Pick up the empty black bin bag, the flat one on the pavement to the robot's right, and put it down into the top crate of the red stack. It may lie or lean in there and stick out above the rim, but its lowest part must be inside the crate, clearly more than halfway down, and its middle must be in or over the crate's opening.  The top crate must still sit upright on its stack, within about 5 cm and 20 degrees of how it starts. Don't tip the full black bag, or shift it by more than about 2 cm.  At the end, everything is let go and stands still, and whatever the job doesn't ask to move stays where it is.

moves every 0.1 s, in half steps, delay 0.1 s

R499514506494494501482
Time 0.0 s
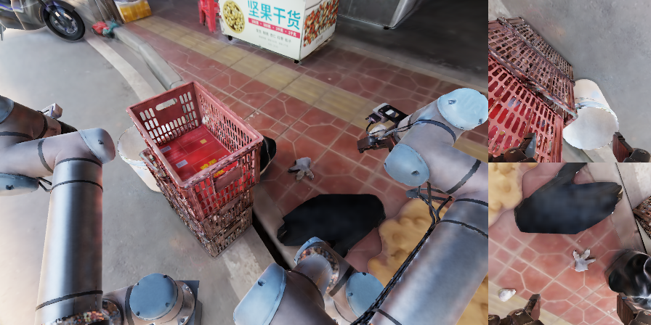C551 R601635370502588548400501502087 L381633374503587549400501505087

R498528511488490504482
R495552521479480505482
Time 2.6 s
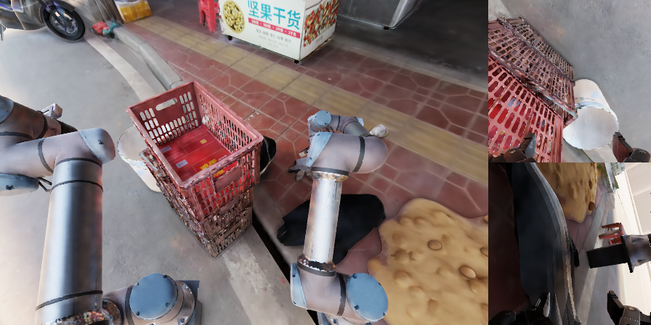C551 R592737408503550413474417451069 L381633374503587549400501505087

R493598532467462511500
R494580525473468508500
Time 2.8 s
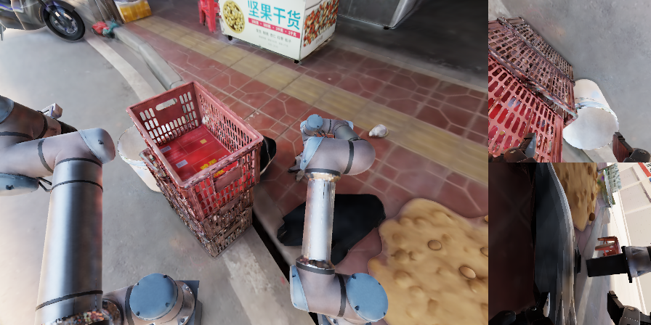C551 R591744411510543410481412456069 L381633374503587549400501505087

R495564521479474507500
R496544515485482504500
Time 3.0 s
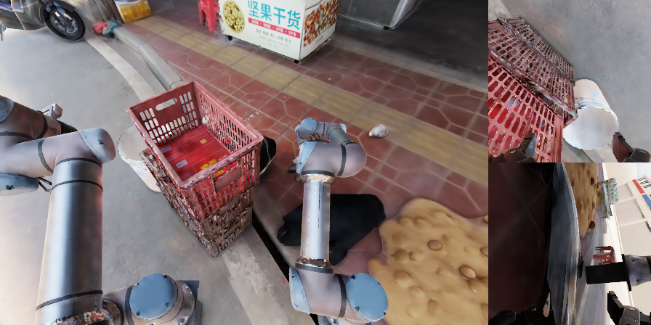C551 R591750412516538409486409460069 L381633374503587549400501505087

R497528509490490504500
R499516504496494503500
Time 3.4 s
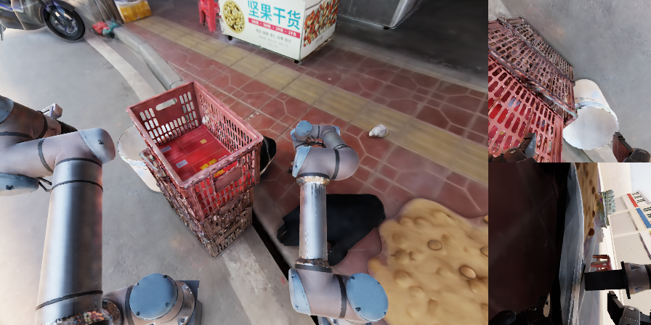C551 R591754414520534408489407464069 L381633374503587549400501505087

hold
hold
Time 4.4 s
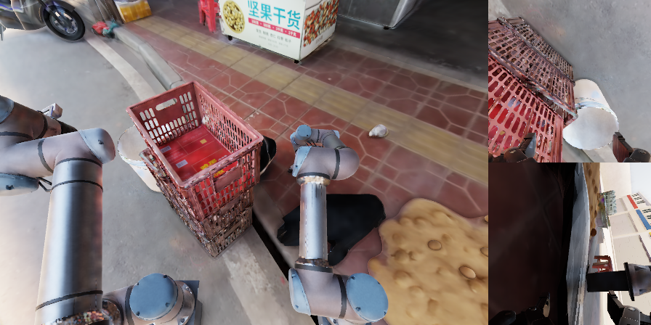C551 R591759410521533408490407465069 L381633374503587549400501505087

R515544431500502498487
R516538433500502498487
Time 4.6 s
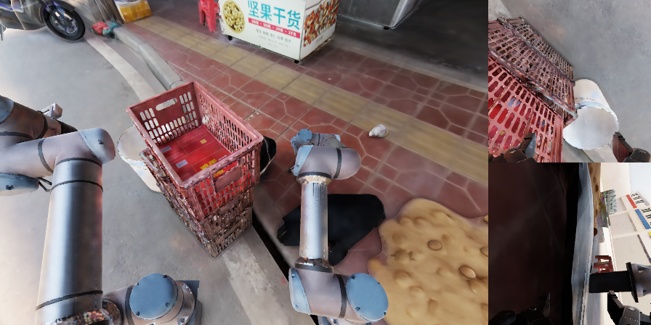C551 R592762406521533408490407465069 L381633374503587549400501505087

R515530439500502498487
R514524445
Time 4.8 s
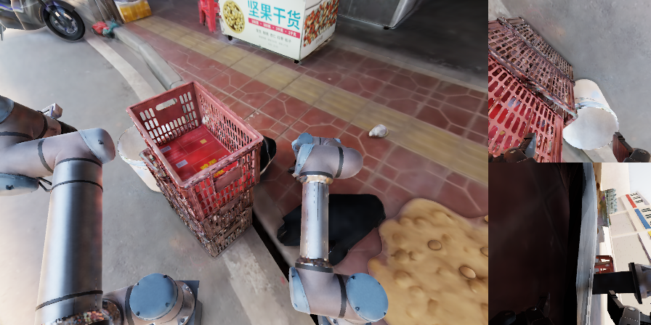C551 R593765401520532408489407465064 L381633374503587549400501505087

R513518453
R510514460
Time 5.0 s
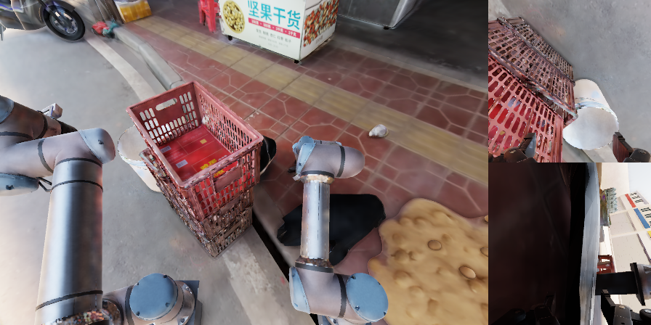C551 R594767398520532407489407465056 L381633374503587549400501505087

R508508472500500500460
R505504483500500500460
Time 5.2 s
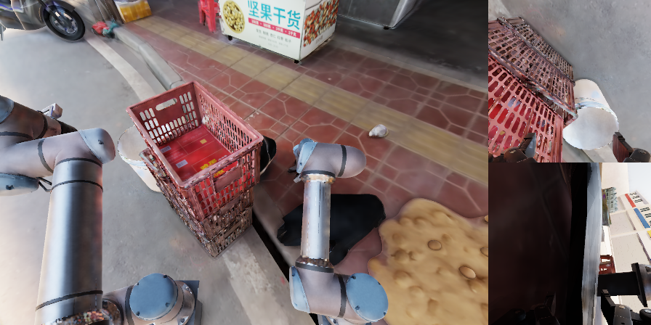C551 R594768395520532407489407465056 L381633374503587549400501505087

R503500491500500500460
R504498497
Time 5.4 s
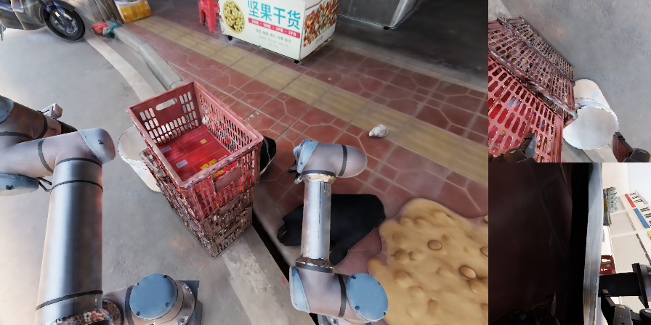C551 R595768394520532407489407466049 L381633374503587549400501505087

R502496500502500500460
R502496502502502500469
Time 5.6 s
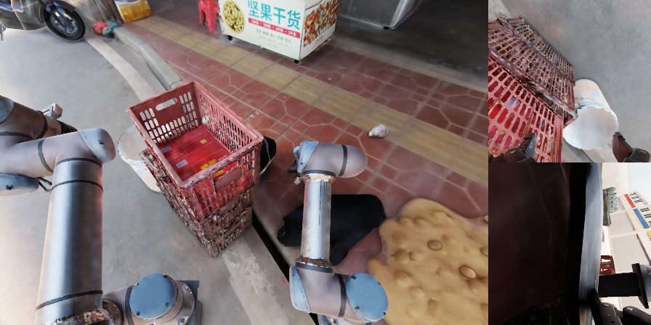C551 R595768393520532407489407466028 L381633374503587549400501505087

R500498502502502500473
R500498502502500500474
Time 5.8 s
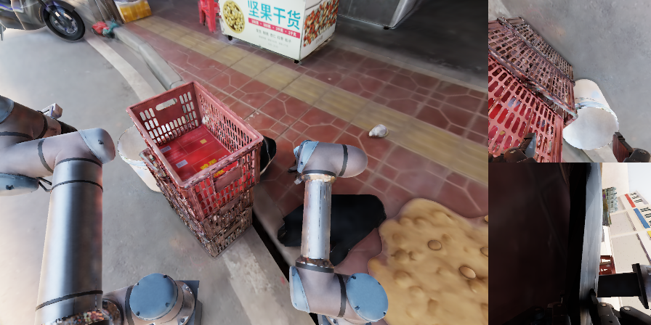C551 R595768393520532407489407465026 L381633374503587549400501505087

R500500502500500500474
hold
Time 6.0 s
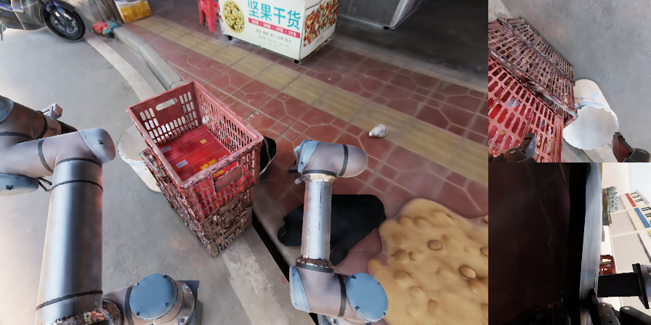C551 R595768394520532408489407465026 L381633374503587549400501505087

hold
hold
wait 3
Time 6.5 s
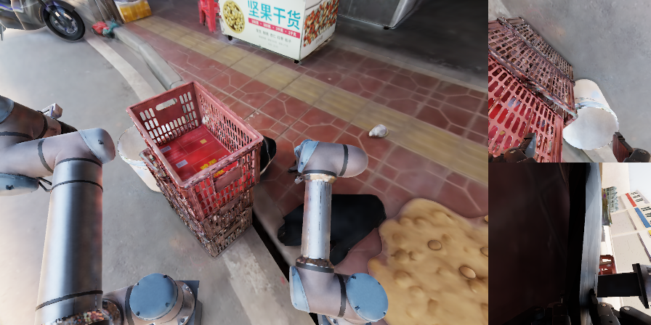C551 R595768394520532407489407465026 L381633374503587549400501505087

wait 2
R498482500502502500490
R496464503506506497490
R493432507509510494490
R491406509511514494490
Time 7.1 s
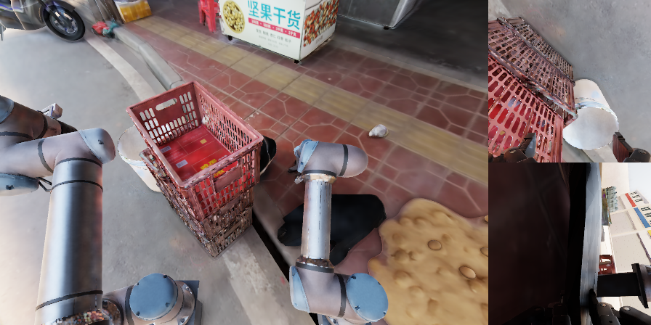C551 R595767394520533408488407465025 L381633374503587549400501505087

R492374513515516492490
R490350514517520491490
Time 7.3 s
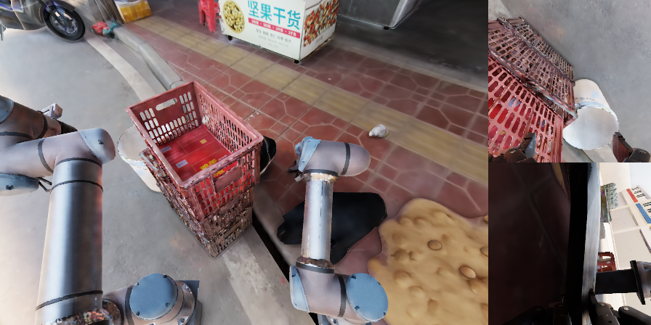C551 R594762394518534408486408463023 L381633374503587549400501505087

R486322516522524488477
R484300517524526488478
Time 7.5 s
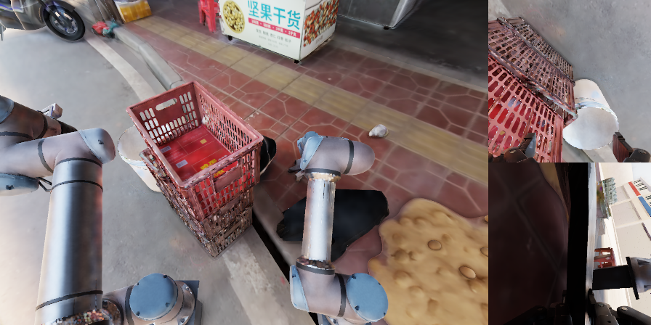C551 R594753395515537408483410461021 L381633374503587549400501505087

R478286516528528487480
R474276514530530487480
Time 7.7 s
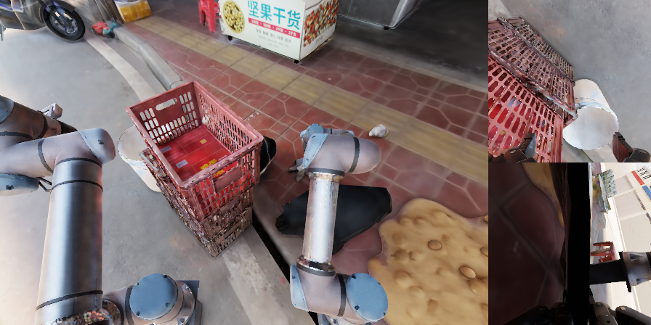C551 R593742397511542410479412457019 L381633374503587549400501505087

R468272513532530487480
R461272512535532488490
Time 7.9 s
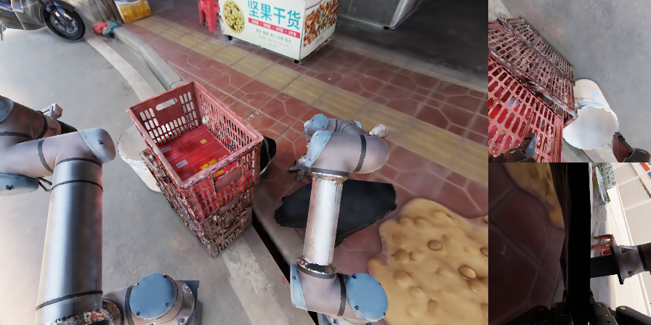C551 R591729398507547412474416453020 L381633374503587549400501505087

R453272509539532490490
R447274508541532491490
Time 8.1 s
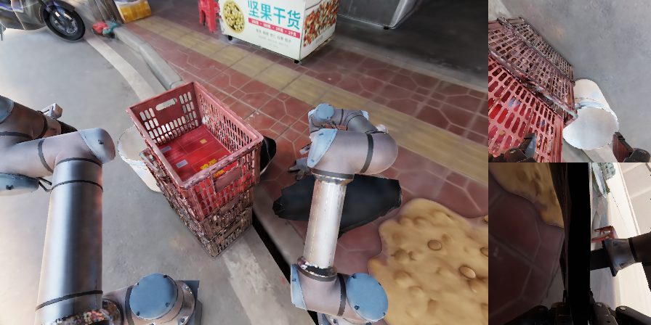C551 R589715399503553415468420449019 L381633374503587549400501505087

R438276508543532493490
R432278507546530495490
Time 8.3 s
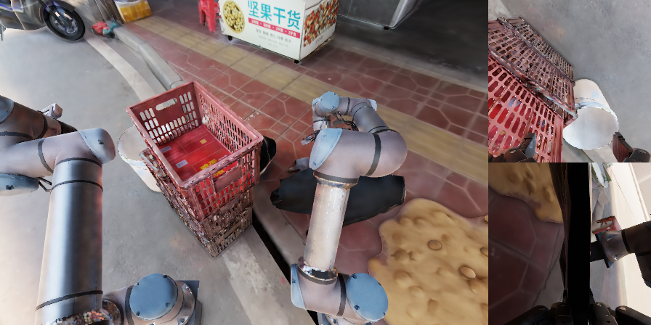C551 R586702400498560420463425445019 L381633374503587549400501505087

R424282506548530496490
R418284505550530498490
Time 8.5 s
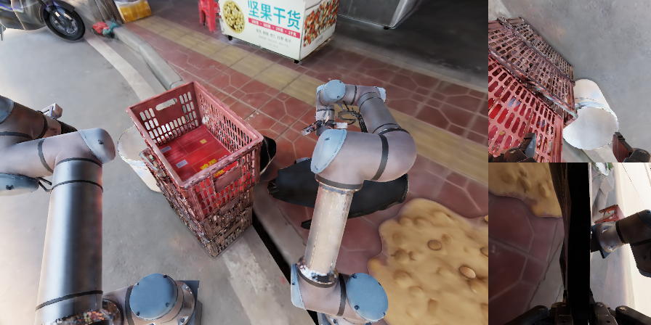C551 R582689400494567426459431441019 L381633374503587549400501505087

R411286502553530502490
R407288500553530504490
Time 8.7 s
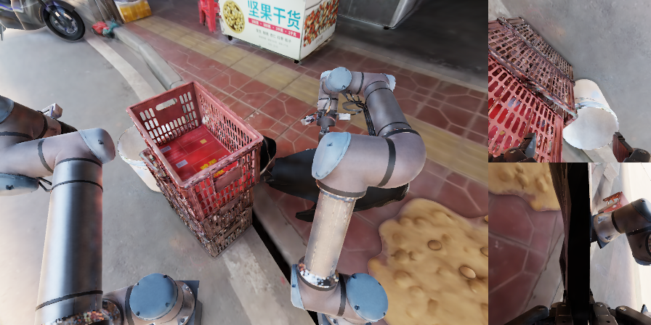C551 R577676401490574434454438437019 L381633374503587549400501505087

R403290499554528506490
R400292497554528506490
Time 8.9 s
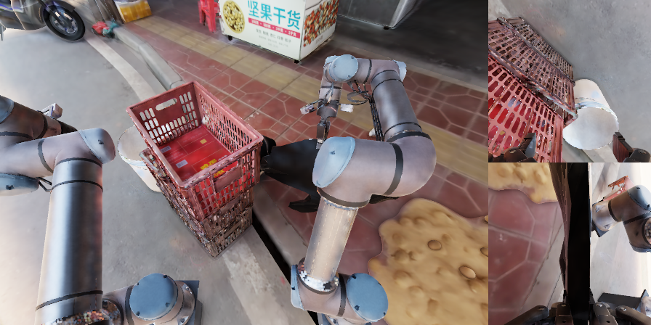C551 R572664401486581443451445433019 L381633374503587549400501505087

R398292498554528508490
R396292496554528508490
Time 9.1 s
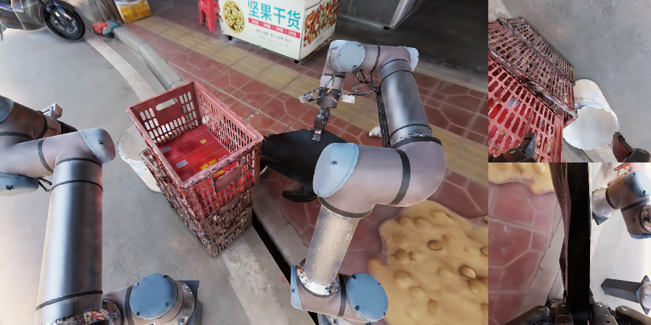C551 R566651401482587453447452430019 L381633374503587549400501505087

R394294496554528510490
R394294494554528510490
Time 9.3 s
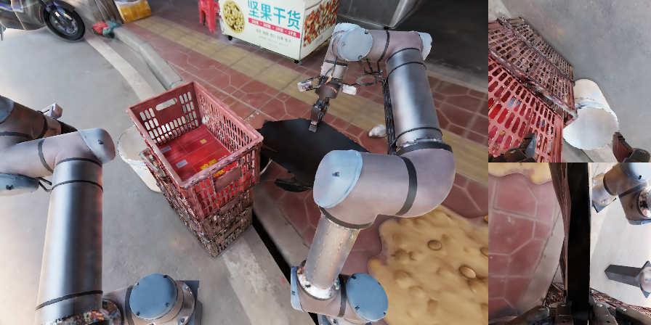C551 R560639402478591465444459428019 L381633374503587549400501505087

R392296495554526512490
R392296495554526512490
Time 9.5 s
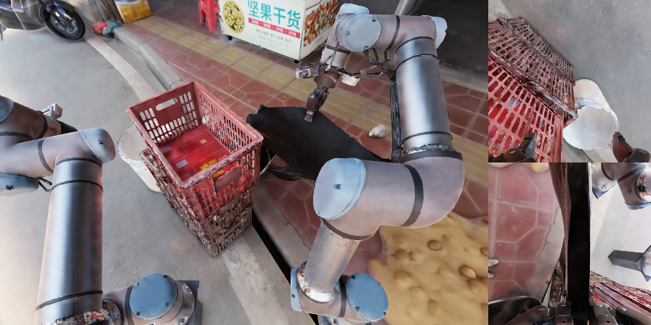C551 R553627402475594476440466428019 L381633374503587549400501505087

R390296493555526514490
R390294493555526514490
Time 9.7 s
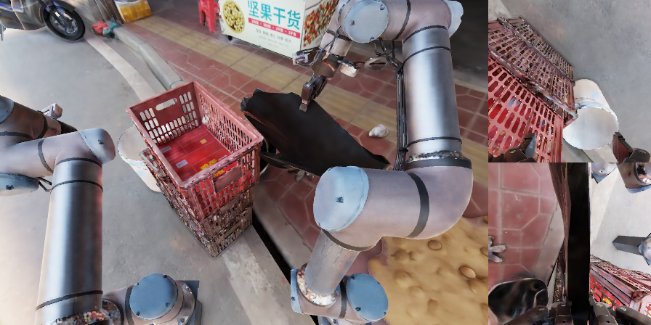C551 R547615402472595489437473427019 L381633374503587549400501505087

R389294491553524516490
R389294491553524516490
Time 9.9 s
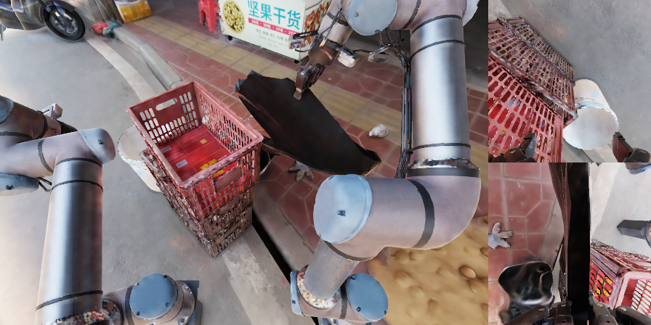C551 R540603402469595501434479428019 L381633374503587549400501505087

R389294487553522518490
R387294487553522518490
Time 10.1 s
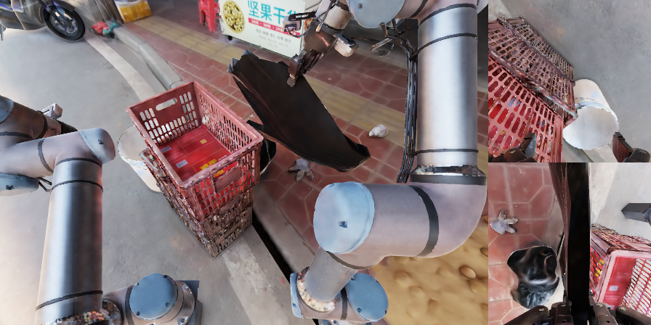C551 R534591402466593513430485430019 L381633374503587549400501505087

R384296484552522520490
R384296484552520522490
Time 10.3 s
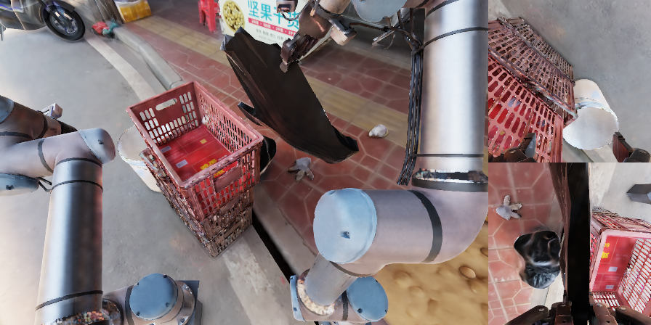C551 R527579401464590525428490432019 L381633374503587549400501505087

R380300483550520524490
R376302483551520526490
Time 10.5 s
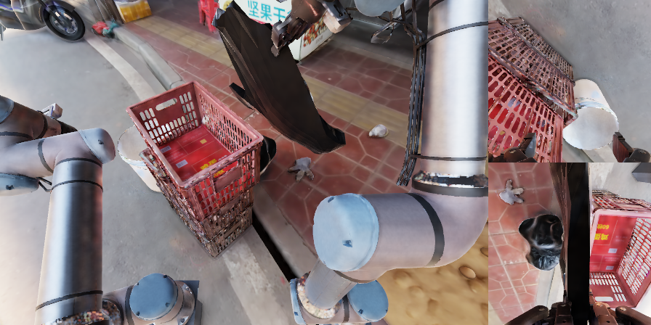C551 R520567401462585536425494434019 L381633374503587549400501505087

R372318486547522531490
R371334490544522534490
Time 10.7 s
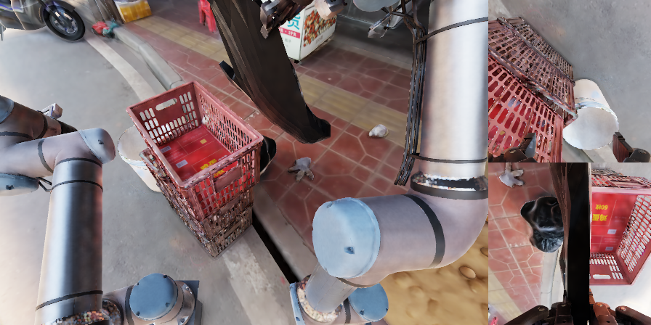C551 R512555400459579546423497437019 L381633374503587549400501505087

R372364498538524537490
R373392504532524537490
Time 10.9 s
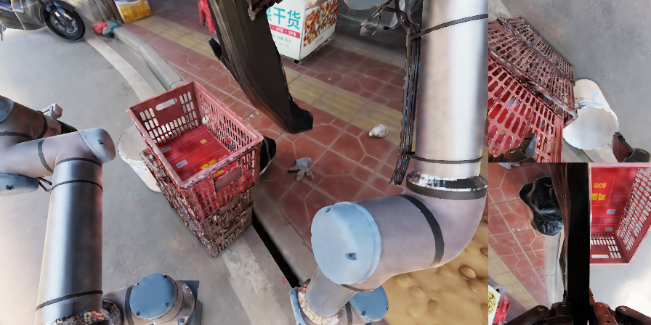C551 R504545400457571556420498440019 L381633374503587549400501505087

R384430508524522537490
R394462511517520534490
